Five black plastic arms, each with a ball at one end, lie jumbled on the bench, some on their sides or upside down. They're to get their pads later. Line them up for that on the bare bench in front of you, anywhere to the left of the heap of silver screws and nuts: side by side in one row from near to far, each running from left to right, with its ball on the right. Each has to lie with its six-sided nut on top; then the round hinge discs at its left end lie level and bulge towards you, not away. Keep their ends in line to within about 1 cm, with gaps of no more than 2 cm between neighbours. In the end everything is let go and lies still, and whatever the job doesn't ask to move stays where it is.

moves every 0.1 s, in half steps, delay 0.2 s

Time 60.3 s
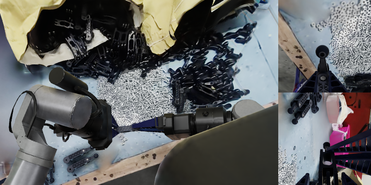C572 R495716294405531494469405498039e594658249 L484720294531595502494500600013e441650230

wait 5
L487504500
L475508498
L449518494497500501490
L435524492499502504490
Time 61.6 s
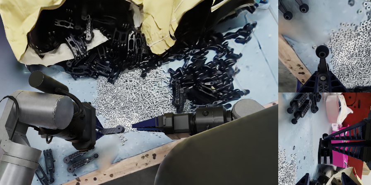C572 R495716294405531494470405498039e594658249 L472725293528596502496499600013e438649228

L463524492501514517490
L449534490500522525490
L442538485500524527490
L447534487499520523490
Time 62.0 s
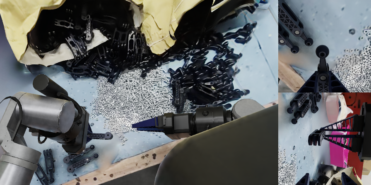C572 R495716294405531494470405498039e594658249 L463731291514599501509497600014e436648228

L463524490499514516490
L482510496499552508490
L494502498499594502490
L494498500499606502490
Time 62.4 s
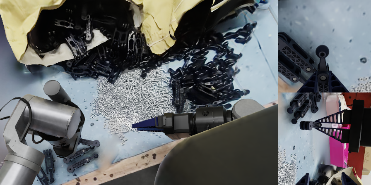C572 R495716294405531494470405498039e594658249 L454737289501600500536500593014e435647230

L494500500499606502490e494488517
L494500500499604502490e498490514
L498500499500604500490
L496500499500606500490
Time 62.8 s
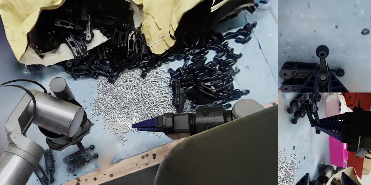C572 R495716294405531494470405498039e594658249 L454737289500600500589500546013e434643234

L494500500499604502490
L497500501499604502490
L497498501500606500490
L496498499500606500490
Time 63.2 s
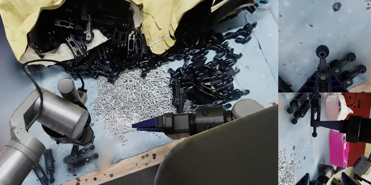C572 R495716294405531494470405498039e594658249 L454737289501600500595499468013e432640237

L496498501500606500490e491490501
L498514499499560502490e504504499
L498528499500510500490
L499530496
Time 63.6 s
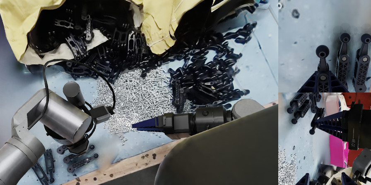C572 R495716294405531494470405498039e594658249 L453737289500600500547499412013e430638238

L495524496
L499520497
L499516497
L499514497
